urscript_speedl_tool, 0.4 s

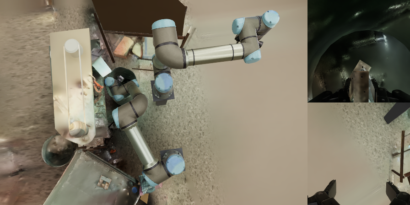R 545 1229 548, 0 100 0, -88 0 47, 88. L -290 1913 451, 18 98 7, 79 -10 -61, 37. Camera 2060, 0 99 16, 100 0 0

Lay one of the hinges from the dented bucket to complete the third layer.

speedl(in_tool([0.000, 0.000, 0.000, 0.00, 0.00, 0.00]), a=5) # right
rq_move(0) # right
speedl(in_tool([-0.001, 0.000, 0.000, -0.01, 0.01, 0.00]), a=5) # left
rq_move(255) # left
